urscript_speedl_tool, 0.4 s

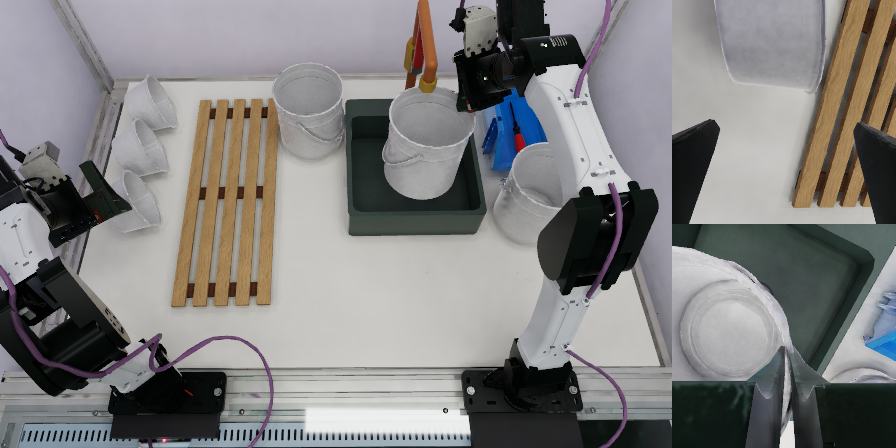R 212 693 624, -34 75 56, 89 6 45, 2. L -433 804 465, 13 73 67, 89 -38 25, 87. Camera 943, -1 88 48, 100 1 0

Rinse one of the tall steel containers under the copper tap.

speedl(in_tool([0.018, 0.014, 0.017, -0.05, 0.03, 0.03]), a=5) # right
rq_move(255) # right
speedl(in_tool([0.000, 0.000, 0.000, 0.00, 0.00, 0.00]), a=5) # left
rq_move(0) # left
